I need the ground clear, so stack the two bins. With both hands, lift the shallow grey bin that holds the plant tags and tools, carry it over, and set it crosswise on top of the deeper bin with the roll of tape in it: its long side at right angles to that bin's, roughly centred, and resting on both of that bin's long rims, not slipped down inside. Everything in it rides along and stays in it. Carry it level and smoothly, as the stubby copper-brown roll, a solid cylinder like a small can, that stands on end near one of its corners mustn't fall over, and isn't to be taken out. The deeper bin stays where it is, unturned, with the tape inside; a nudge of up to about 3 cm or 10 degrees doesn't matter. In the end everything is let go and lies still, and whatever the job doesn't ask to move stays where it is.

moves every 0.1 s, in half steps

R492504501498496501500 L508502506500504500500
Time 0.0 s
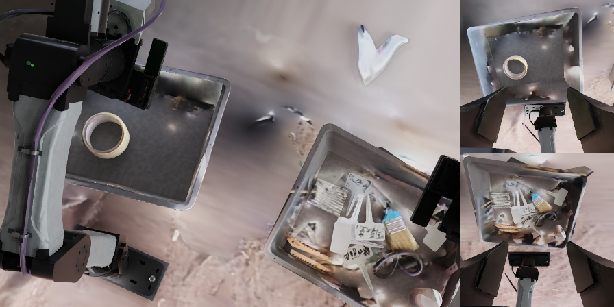C576 R584688274518589542592499462087 L459687329520588544592499460087

R484508503496494499500 L519504512502508499500
R463522504492486501500 L546508528503520497500
R443532505487478500500 L572512542506532494500
R422544500482468498500 L609518557510548492500
R409544496481462494500 L637518564512560487500
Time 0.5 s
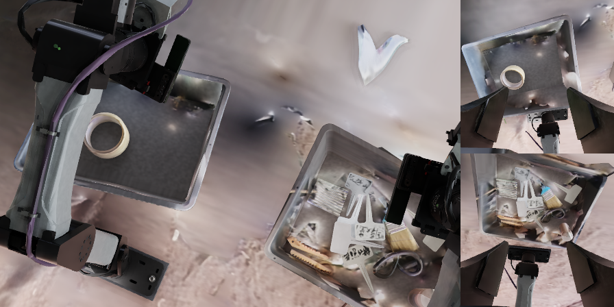C576 R574695276510593535597499477087 L469691334526588540585499447087

R407542482481460490500 L663518559516570484500
R410542474483460487500 L674514554519572481500
R420542466484460484493 L682510540522572478494
R427542462485462482493 L685506531523572475494
R437542459485462482491 L686508515520570474493
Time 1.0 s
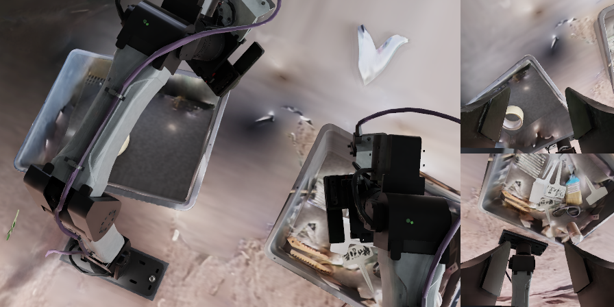C576 R554706272506597522599492511080 L500701342546584529556497417081

R442542455486462479495 L687510507520570474500
R453540451488464479492 L685514490518568473493
R459540449490462478495 L684516480518568473495
R469538447492464477492 L681518466517566471493
R475538447494464477495 L678520459517566471495
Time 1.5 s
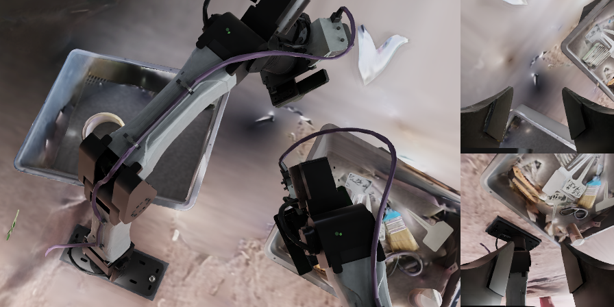C576 R543716264511598514591485539070 L530709339561578514524499403073

R482538449494464477491 L674522445517564469492
R489538451496464476494 L672522435517564469495
R496540453498464475491 L666524425514562468493
R501540455498464477494 L662528418512562468495
R509540459500464477492 L653532410512560468493
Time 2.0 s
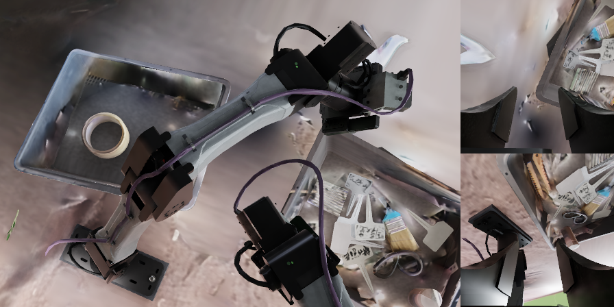C576 R537727254521597512571477566055 L562722324570571492484504401060

R513540464503464478495 L646534402512560468500
R517540469503466478500 L633534400510554469500
R519540476503468480500 L625532403508552470500
R523536486505474483500 L603528419507542472500
R525532491505478485500 L588522435505536473500
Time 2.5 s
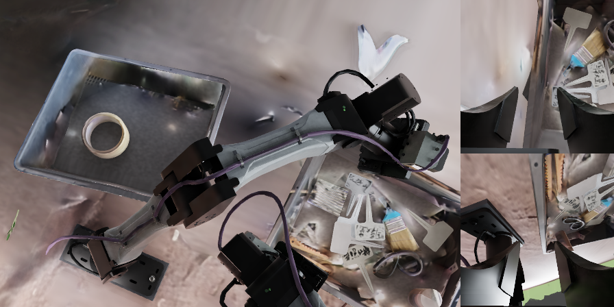C576 R538738248528595515554471579051 L583735306572565475458511410057

R521522499505484490500 L563512457503526478500
R518516502506488492500 L550506472502518480500
R516506503504492494500 L535496484501514485500
R515500501504492494500 L527488486499512485500
R515494501502494495500 L523488486498512488500
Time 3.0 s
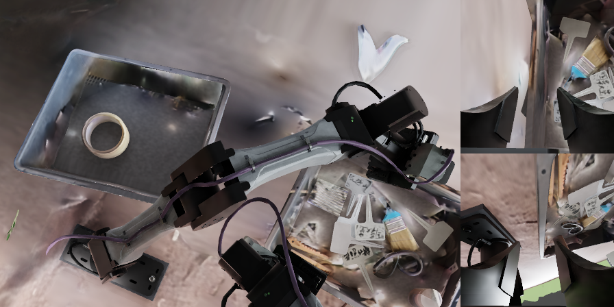C576 R539741248529594518550470581051 L588738304574562472455514412057

R515492499502494495500 L520490485499512490500
R516492497502496493500 L518492485499510492500
R516492497502496493500 L518492485499510492500
R515492495500496494500 L516492486499510492500
R513494493498496494500 L511492490500508494500
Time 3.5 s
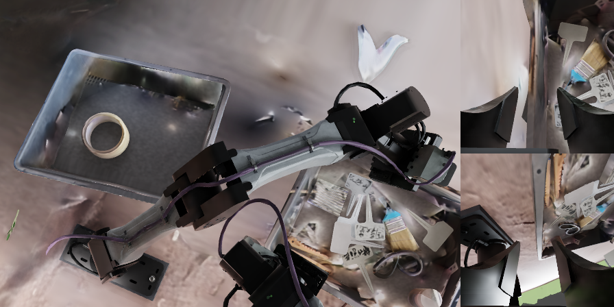C576 R539741249529594520549467581051 L590737302574559469452515414057

R512496492496498495500 L506492494
R509498490496500495500 L504496499
R507498491496500495500
R504498494
R503498497
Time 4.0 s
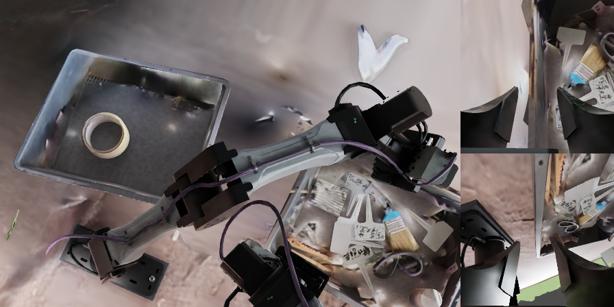C576 R541740248531593519547467582051 L590736302575558468451516415057

hold
hold
hold
hold
R502516506 L510514499
R505530509 L521526495
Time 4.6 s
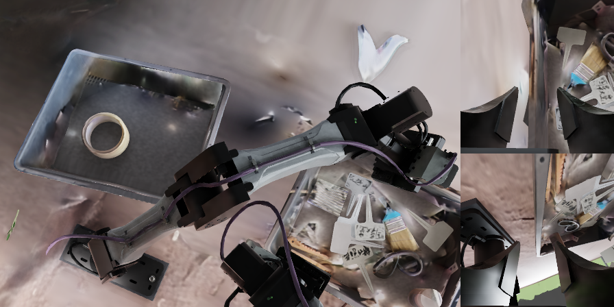C576 R541740248531593519547468582051 L591737302575558468451516415057

R509554514501498504500 L537546491499500498500
R509568526504498505500 L545562489
R503570533507498508500 L542562494
R495566540507496508500 L537554498
R489552540510496509500 L527532505501494497500
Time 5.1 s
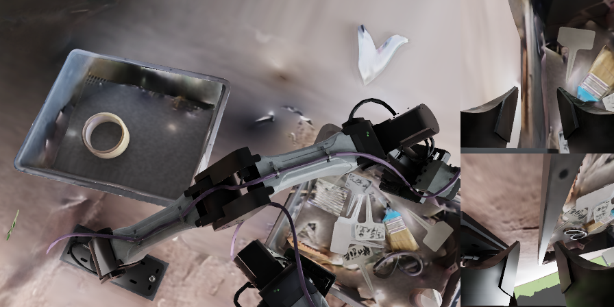C576 R546752247533593515546470583051 L598751298573558465448515416057

R487540536509496507500 L522512509503492497500
R488524532509496507500 L515498512503492497500
R488514525508498506500 L510494511503492497500
R490510520506500506500 L506496511502492499500
R493510517506500504500 L501500510500492500500
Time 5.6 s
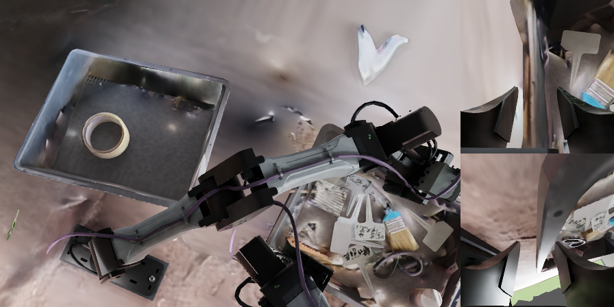C576 R545755250531593518546469583051 L600751298575556465448517416057

R493510515 L501500510501492502500
R494508513 L500502511501492502500
R495506510 L499502509501494502500
R496504508 L498502507
R498504505 L497502503
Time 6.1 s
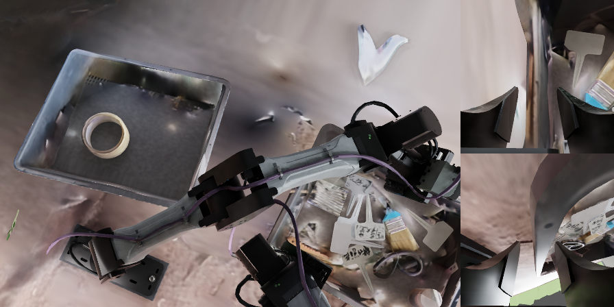C576 R544756251530593520546468582051 L601751299576557468450518415057

hold
L496502501
L496504499
L496502499
L496504499
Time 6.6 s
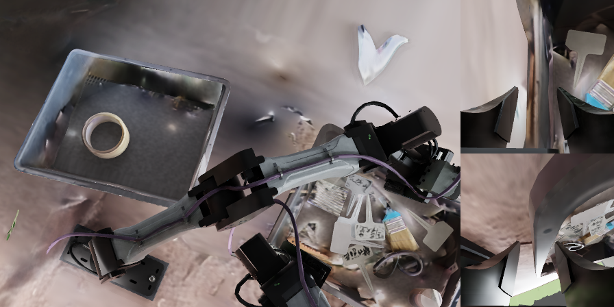C576 R544756252529593520546468582051 L601751300576557468451518415057

hold
hold
L500496500
L500496500
L500494500
R501498497498500501460 L500494500500500500460
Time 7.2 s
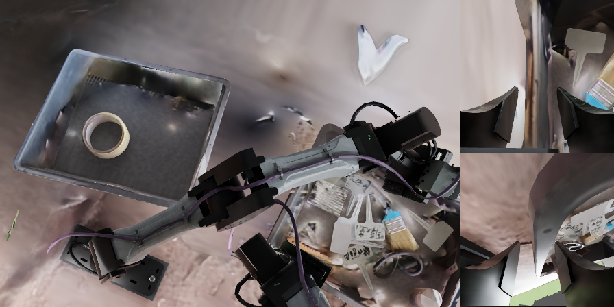C576 R544756252530593520546468582044 L600752299576557468451517415050

R502498499498500501460 L500494500500500500460
R501498497500500500464 L500494500500500500460
R497500492496500501486 L501492504504500499472
R497500491497500503487 L501494504504502499472
R497502492497500503487 L501494504504502499472
R497498492 L501492504
R497496492 L503490503
R495478493 L501474504
